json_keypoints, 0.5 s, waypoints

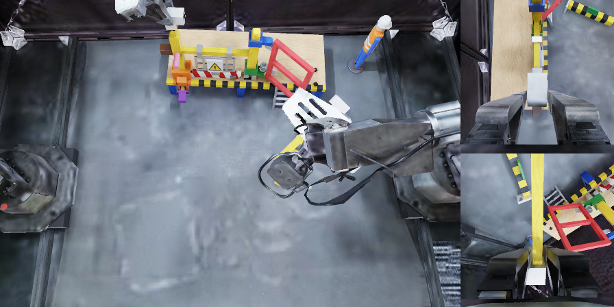R 68 -155 238, 55 -18 -82, 64 72 27, 11. L 273 122 266, -4 -49 -87, -100 8 0, 21. Camera -177 20 787, 31 -1 -95, -3 -100 0
{"right": {"points": [1.9, -133.8, 336.4, 57.7, -166.3, 234.1, 77.5, -144.1, 242.5]}, "left": {"points": [277.5, 180.7, 370.8, 252.4, 123.2, 266.4, 293.6, 120.0, 266.4]}}

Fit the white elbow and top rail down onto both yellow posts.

{"right": {"points": [-9.4, -146.1, 371.6, 68.0, -166.2, 281.6, 81.4, -157.2, 293.4]}, "left": {"points": [278.2, 180.7, 370.6, 263.1, 122.2, 266.5, 283.0, 120.8, 266.3]}}
